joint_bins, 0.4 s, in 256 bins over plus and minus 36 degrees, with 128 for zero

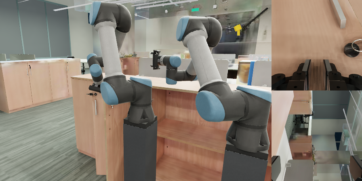R joints -141 -47 91 -224 -69 -90, 478 430 603, 49 87 0, 0 0 100, 85. L joints -121 -67 111 3 -252 35, 225 742 355, 60 40 -69, -37 91 21, 17. Camera -803 -215 678, 83 51 -22, 53 -85 0

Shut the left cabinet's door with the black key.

128 128 128 128 128 128 254 130 135 129 102 142 157 50
